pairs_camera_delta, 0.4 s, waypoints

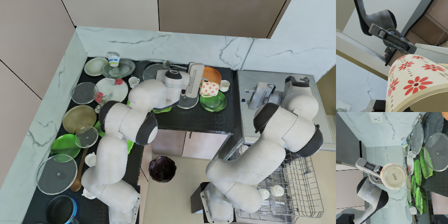R 428 -90 1119, -98 -11 16, 7 56 82, 76. L 214 -171 1151, 98 7 19, -16 84 52, 5. Camera 1250, -1 -48 -88

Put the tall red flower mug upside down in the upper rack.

R: position x=-69 y=-27 z=+8 rotation rx=+5.6 ry=-4.9 rz=-1.2 grip=+2 | L: position x=+22 y=+11 z=-30 rotation rx=-6.6 ry=-0.6 rz=-5.1 grip=-5
